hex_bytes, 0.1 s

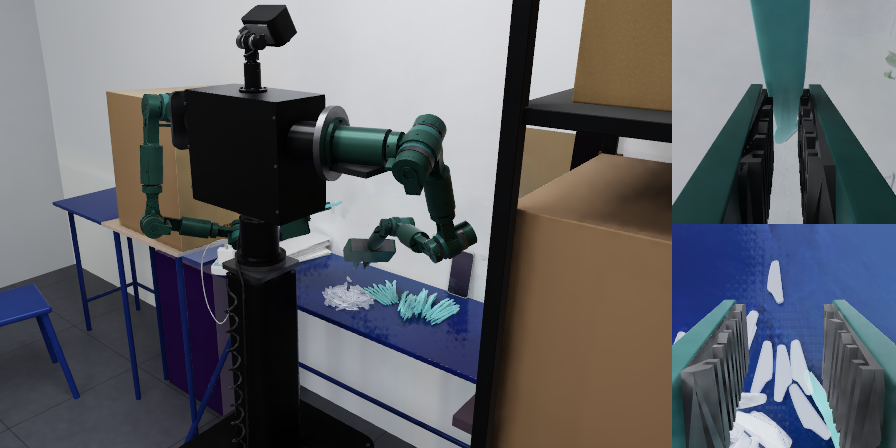R 81 820 1853, -21 70 68, 98 10 20, 27. L -30 619 1869, 97 -21 9, 22 94 -27, 10. Camera 920, 0 34 94, 100 0 0

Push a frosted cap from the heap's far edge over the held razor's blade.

7CC8248B98067C776CA9980180B7FD800800800FFF
